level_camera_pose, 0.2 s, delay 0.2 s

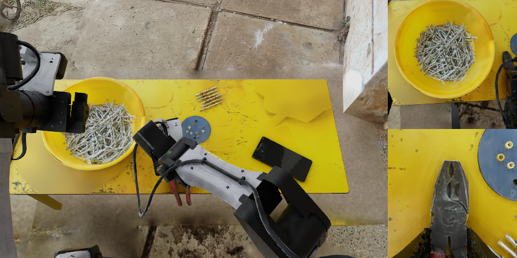R -46 828 305, -4 90 43, 98 -5 19, 31. L -245 548 292, 6 88 47, 99 -1 -10, 94. Camera 854, 0 91 42, 100 0 0
R488707326496590543598495519031 L439637323506588547599499490094

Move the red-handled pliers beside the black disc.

R484707328490587548598499520000
